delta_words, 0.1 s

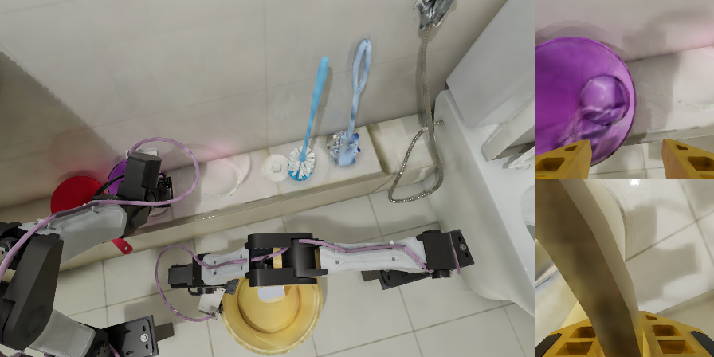R -119 1090 56, 9 100 -3, -95 10 29, 14. L -276 853 264, -12 86 51, 99 7 10, 45. Camera 1078, 0 95 31, 100 0 0

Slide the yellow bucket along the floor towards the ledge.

R left 9 up 4 away 17 ccw 1 tipright 2 close 14 L right 0 tipaway 0 close 1
